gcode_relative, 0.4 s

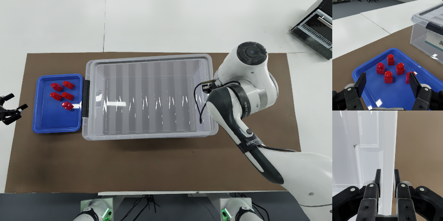R 626 -212 199, 1 -3 -100, 6 -100 3, 21. L 597 669 184, 71 -51 -49, -59 -81 0, 80. Camera 427 10 879, 17 -1 -99, -1 -100 1

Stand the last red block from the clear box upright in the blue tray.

T1 G91 G1 X-0.4 Y0.3 Z-0.3 A0.1 B-0.1 C-0.2 S0.0
T2 G91 G1 X-0.2 Y1.8 Z0.9 A-0.2 B-0.4 C0.3 S80.4
